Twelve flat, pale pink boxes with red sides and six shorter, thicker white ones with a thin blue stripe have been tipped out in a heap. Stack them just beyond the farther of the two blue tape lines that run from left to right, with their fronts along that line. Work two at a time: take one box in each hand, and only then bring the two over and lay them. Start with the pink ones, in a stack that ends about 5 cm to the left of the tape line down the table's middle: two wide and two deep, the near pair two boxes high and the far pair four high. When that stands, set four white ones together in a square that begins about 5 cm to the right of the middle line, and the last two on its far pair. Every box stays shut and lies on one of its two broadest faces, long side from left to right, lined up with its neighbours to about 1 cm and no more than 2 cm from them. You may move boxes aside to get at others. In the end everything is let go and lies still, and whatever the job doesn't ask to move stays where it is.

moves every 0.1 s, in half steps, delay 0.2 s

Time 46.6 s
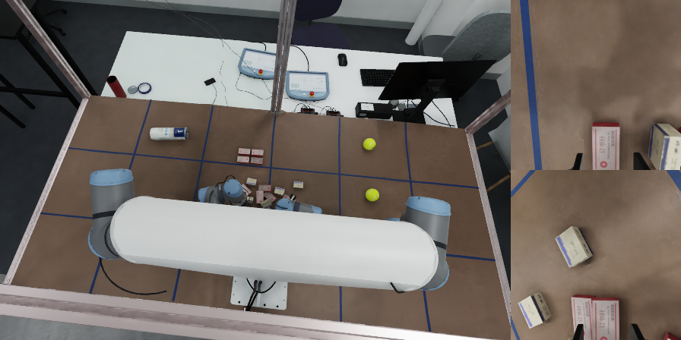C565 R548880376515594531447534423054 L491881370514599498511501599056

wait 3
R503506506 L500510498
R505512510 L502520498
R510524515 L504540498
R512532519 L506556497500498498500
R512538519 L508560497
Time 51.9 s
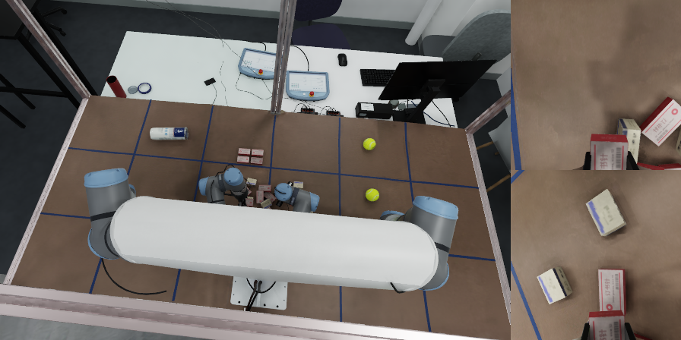C565 R544879394512595529451531419039 L492875384515599498511501599038

R421492689486466503490 L484498717
R421490691486464501490 L483498719500498500490
R421490691486464501490 L483498721
R422490693486464501490 L483496721
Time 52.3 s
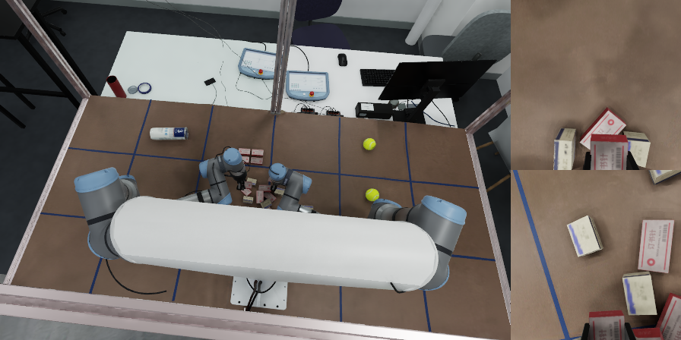C565 R535878415508597525462526411039 L490875408515599498511501599038

R423490687486466501490 L483498719
R425492683488470501490 L482498715
R431500666490474501490 L487508698498498502490
R437508649492478501490 L489516682
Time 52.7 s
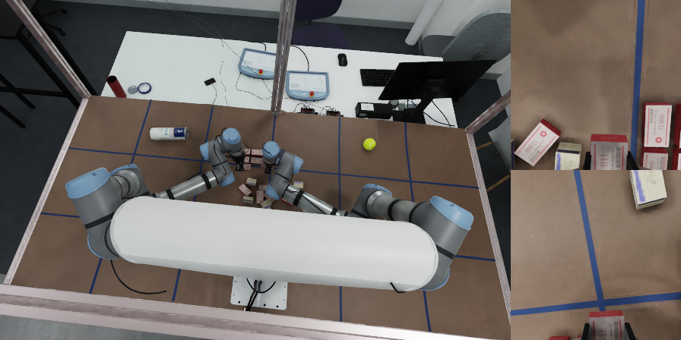C565 R525878438504598520475520405039 L488876435515599498510501600038

R448524620494484501490 L495534647
R458536595496488500490 L500550619
R470544563498494500490 L506560580
R480548540 L509566549
